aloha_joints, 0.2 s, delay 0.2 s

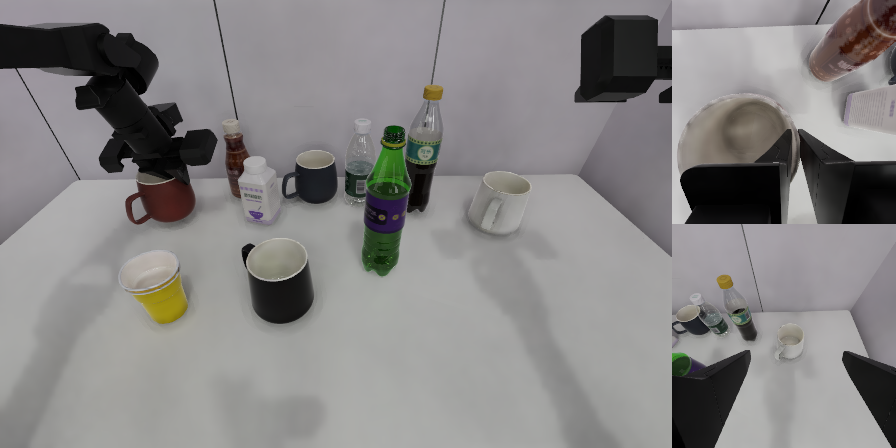R joints -1 69 76 -46 0 0, 349 -312 295, 78 -2 -62, -2 -100 0, 86. L joints -1 130 118 -60 9 2, 517 273 92, 31 -16 -94, -9 -99 13, 4. Camera 1 -7 404, 78 0 -63, 0 -100 0
[-0.009, 2.277, 2.062, -1.039, 0.154, 0.036, 0.04, -0.022, 1.210, 1.329, -0.795, -0.001, -0.002, 1.00]

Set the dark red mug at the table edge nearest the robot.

[-0.009, 2.275, 2.131, -1.105, 0.155, 0.036, 0.00, -0.022, 1.210, 1.329, -0.795, -0.001, -0.002, 1.00]
